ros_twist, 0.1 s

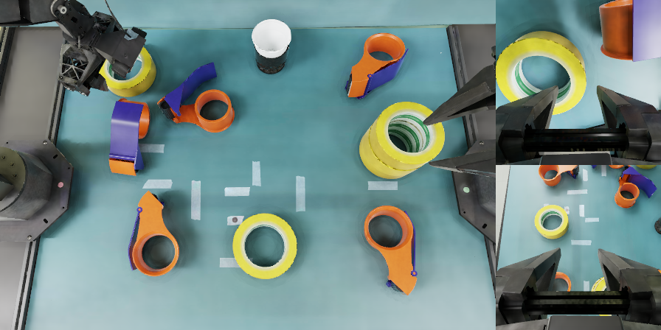R -5 -201 324, -1 71 -70, 100 0 -1, 44. L 231 308 66, -1 0 -100, -95 33 1, 46. Camera -135 -4 679, 28 4 -96, 1 -100 -4

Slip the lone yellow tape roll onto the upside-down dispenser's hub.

right_twist: {linear: {x: 0.000, y: 0.000, z: 0.000}, angular: {x: 0.00, y: 0.00, z: 0.00}}
right_gripper: {position: 0.044}
left_twist: {linear: {x: 0.000, y: 0.002, z: -0.070}, angular: {x: 0.00, y: 0.00, z: 0.00}}
left_gripper: {position: 0.045}
